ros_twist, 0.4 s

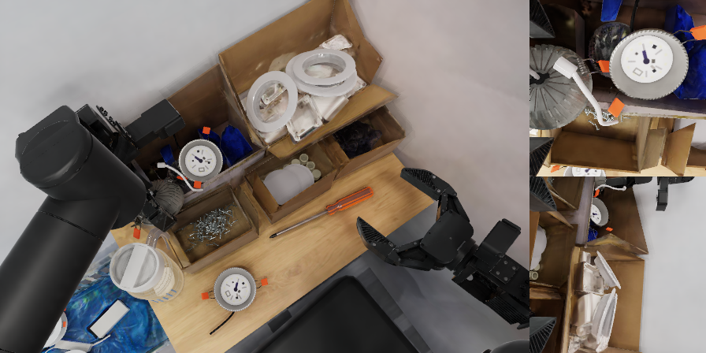R 270 -227 210, 96 14 -24, 15 -99 2, 108. L 481 73 124, -22 -10 -97, -98 -3 22, 104. Camera 236 30 816, 24 -20 -95, -60 -80 1

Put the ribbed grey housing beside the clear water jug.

right_twist: {linear: {x: 0.000, y: 0.000, z: 0.000}, angular: {x: 0.00, y: 0.00, z: 0.00}}
right_gripper: {position: 0.107}
left_twist: {linear: {x: 0.000, y: -0.003, z: -0.002}, angular: {x: -0.02, y: 0.00, z: -0.01}}
left_gripper: {position: 0.070}
